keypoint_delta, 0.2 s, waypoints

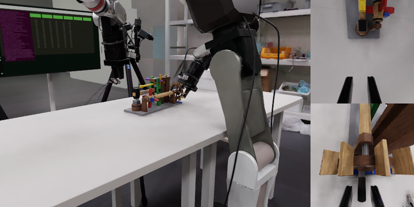R 144 273 1332, -51 81 -28, -74 -24 63, 29. L -160 133 1053, 8 99 10, 76 0 -65, 22. Camera 316, 0 24 97, 100 0 0

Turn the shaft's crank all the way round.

R495508496496499503503502498 L500500500496500503503500497
